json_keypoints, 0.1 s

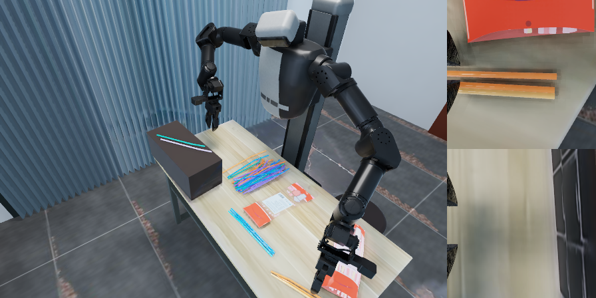R 269 -266 127, 12 0 -99, 1 -100 0, 39. L 415 642 21, 31 13 -94, 87 37 33, 13. Camera 892 769 997, -43 -63 -65, -83 56 0
{"right": {"points": [255.0, -266.7, 246.2, 269.2, -236.6, 127.2, 269.7, -295.8, 127.0]}, "left": {"points": [377.7, 626.5, 134.2, 429.3, 648.1, 26.7, 400.3, 635.8, 15.5]}}

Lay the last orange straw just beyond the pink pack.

{"right": {"points": [255.2, -266.8, 246.2, 269.3, -236.2, 127.2, 269.8, -296.6, 127.0]}, "left": {"points": [375.9, 618.6, 165.4, 431.8, 642.0, 59.7, 396.1, 626.6, 45.5]}}
